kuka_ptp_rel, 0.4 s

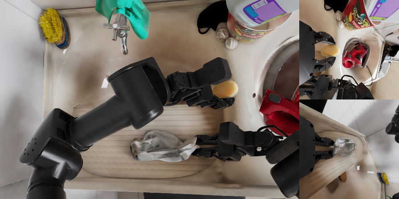R joints 4 -38 31 -122 -13 38 54, 234 8 -15, -10 84 -53, 94 -9 -32, 13. L joints -49 25 -57 -109 43 70 -21, 407 -93 64, 8 -65 -76, -96 -25 12, 54. Camera 299 -1 850, 10 17 -98, 2 -99 -16

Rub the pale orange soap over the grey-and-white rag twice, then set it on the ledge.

R: GRIP(4.2)
L: PTP_REL {A1 -11.47, A2 -6.09, A3 -14.26, A4 11.01, A5 -6.92, A6 -8.44, A7 -16.25}
L: GRIP(13.0)
